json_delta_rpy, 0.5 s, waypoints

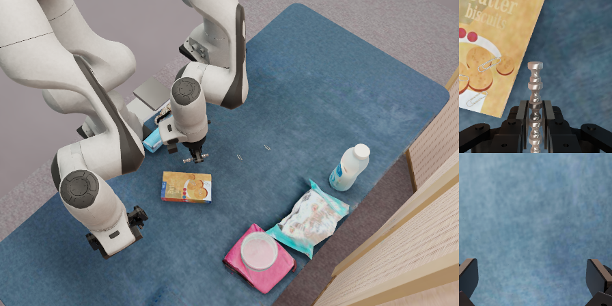R 319 -471 189, -1 0 -100, -27 -96 0, 85. L 265 -156 104, 0 -2 -100, -85 53 -2, 11. Camera 699 -484 1163, -30 34 -89, 75 66 0

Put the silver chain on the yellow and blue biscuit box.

{"right": {"position": {"x": -0.1, "y": 0.0, "z": 0.0}, "rotation": {"roll": 0.1, "pitch": -0.1, "yaw": 0.8}}, "left": {"position": {"x": 2.1, "y": -75.8, "z": -9.6}, "rotation": {"roll": 1.2, "pitch": 0.3, "yaw": -9.6}, "grip": 0.00}}
